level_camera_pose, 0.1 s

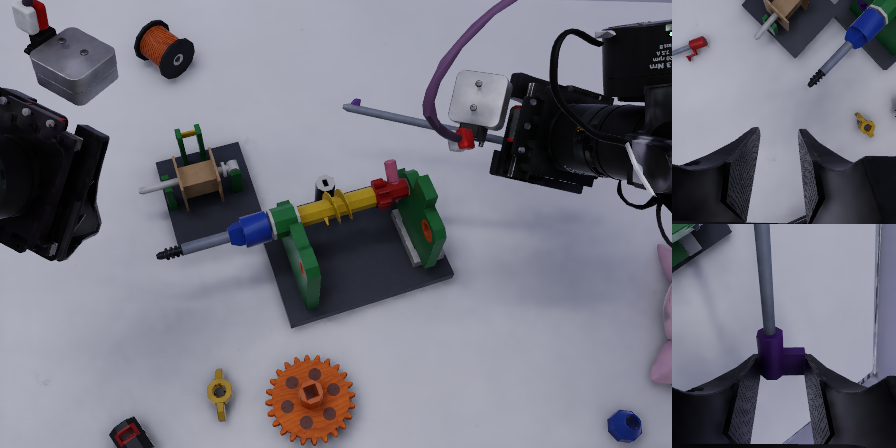R 223 544 390, -36 73 58, 18 -56 81, 33. L -193 504 276, 29 78 56, 89 -1 -46, 31. Camera 706, 5 88 47, 100 -5 0
R556636348464573558518444581033 L452626319529578556589499454031

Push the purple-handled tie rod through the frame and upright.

R548629344457557570519430569000 L460622321541578548586486451031
